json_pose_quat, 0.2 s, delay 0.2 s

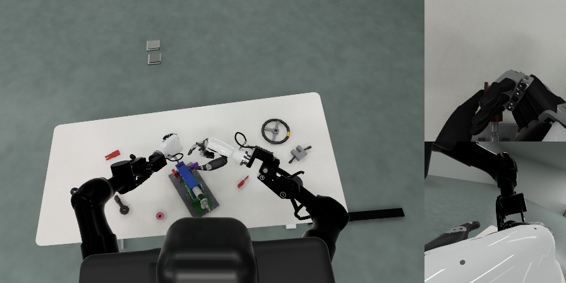R 362 26 333, -42 91 5, 86 38 35, 43, tips -36 113 223, -29 172 204, -40 120 159, -60 125 150, -80 130 142. L 527 142 61, 27 15 -95, 48 -88 -1, 31, tips 36 120 224, 31 168 207, 41 123 159, 61 128 151, 82 135 145. Camera 22 -29 1224, 41 -1 -91, -6 -100 -2
{"right": {"position": [0.362, 0.026, 0.333], "rotation": [0.530, -0.262, -0.639, -0.492], "gripper": 0.043, "thumb": [-0.036, 0.113, 0.223], "index": [-0.029, 0.172, 0.204], "middle": [-0.040, 0.120, 0.159], "ring": [-0.060, 0.125, 0.150], "little": [-0.080, 0.130, 0.142]}, "left": {"position": [0.527, 0.142, 0.061], "rotation": [0.041, -0.957, -0.243, -0.150], "gripper": 0.031, "thumb": [0.036, 0.120, 0.224], "index": [0.031, 0.168, 0.207], "middle": [0.041, 0.123, 0.159], "ring": [0.061, 0.128, 0.151], "little": [0.082, 0.135, 0.145]}}

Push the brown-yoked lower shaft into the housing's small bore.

{"right": {"rotation": [0.530, -0.261, -0.639, -0.492], "gripper": 0.045, "thumb": [-0.036, 0.114, 0.223]}, "left": {"position": [0.522, 0.140, 0.063], "rotation": [0.041, -0.958, -0.242, -0.150], "gripper": 0.000}}
